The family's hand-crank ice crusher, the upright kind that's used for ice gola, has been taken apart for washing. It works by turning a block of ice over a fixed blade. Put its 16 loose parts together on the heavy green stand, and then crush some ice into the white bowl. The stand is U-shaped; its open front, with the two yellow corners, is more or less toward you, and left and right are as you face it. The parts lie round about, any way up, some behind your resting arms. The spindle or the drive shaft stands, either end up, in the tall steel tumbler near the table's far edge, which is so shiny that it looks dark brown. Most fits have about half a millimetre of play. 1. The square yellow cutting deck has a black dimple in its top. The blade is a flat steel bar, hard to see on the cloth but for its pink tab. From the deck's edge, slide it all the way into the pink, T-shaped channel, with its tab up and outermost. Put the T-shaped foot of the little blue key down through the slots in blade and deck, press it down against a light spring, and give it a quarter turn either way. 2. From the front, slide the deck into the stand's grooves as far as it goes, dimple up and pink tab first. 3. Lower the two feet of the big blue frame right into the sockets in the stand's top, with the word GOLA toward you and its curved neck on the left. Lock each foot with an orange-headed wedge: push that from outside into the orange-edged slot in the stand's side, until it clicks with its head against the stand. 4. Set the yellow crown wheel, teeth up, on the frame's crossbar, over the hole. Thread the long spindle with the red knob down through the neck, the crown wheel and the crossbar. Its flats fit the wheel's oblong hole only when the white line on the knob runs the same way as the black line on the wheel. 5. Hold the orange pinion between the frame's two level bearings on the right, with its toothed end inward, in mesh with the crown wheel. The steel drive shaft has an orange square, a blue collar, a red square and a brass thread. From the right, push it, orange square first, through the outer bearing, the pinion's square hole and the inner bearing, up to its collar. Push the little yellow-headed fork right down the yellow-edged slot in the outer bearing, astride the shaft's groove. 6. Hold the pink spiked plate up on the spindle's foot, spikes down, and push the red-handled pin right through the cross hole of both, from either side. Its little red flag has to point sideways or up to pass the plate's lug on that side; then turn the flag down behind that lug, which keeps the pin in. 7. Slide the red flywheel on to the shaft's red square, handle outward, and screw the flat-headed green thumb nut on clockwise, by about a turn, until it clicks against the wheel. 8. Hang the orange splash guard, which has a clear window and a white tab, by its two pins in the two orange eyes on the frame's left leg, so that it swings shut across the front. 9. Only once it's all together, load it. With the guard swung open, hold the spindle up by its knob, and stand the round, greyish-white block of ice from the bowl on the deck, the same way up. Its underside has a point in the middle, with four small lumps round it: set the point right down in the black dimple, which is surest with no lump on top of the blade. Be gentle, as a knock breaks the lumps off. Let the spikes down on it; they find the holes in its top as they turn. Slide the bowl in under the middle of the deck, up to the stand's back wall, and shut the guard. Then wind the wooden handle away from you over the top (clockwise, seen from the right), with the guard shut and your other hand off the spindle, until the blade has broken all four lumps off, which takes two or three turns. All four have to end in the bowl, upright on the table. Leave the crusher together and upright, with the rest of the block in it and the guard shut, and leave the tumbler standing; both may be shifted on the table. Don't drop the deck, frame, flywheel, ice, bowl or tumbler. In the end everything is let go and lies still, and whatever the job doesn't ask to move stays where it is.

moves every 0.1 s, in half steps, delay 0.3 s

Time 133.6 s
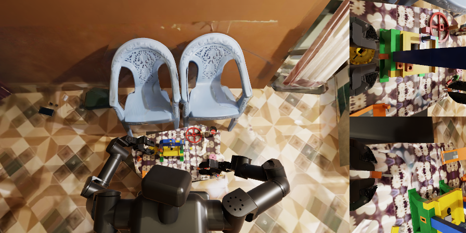C565 R537841310435576506512502599014e609719276 L458832342564576500500500400028e398754263

R461496605502488501490
R465496596503492499490
R477496560
R486498529
